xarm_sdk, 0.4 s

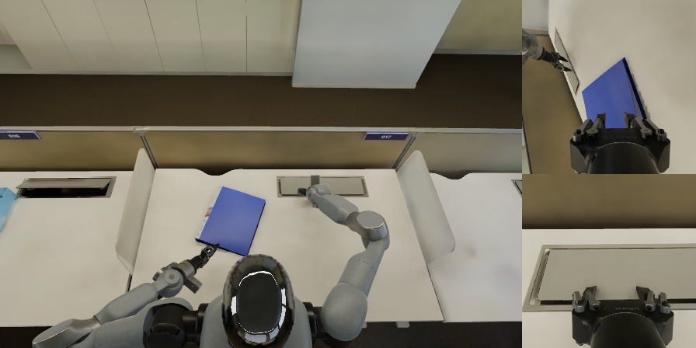R 727 -289 114, 57 -1 -82, -2 -100 0, 71. L 368 168 213, 67 -49 -56, -37 44 -82, 34. Camera -123 13 1502, 57 -3 -82, -2 -100 3
right.set_servo_cartesian([726.7, -288.5, 114.3, 179.9, -35.0, -1.0])
right.set_gripper_position(592)
left.set_servo_cartesian([368.0, 167.6, 213.4, -124.5, 6.2, -130.6])
left.set_gripper_position(280)

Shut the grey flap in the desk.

right.set_servo_cartesian([687.2, -288.4, 165.9, 179.8, -34.8, -0.8])
right.set_gripper_position(583)
left.set_servo_cartesian([368.0, 167.6, 213.6, -124.6, 6.2, -130.6])
left.set_gripper_position(288)
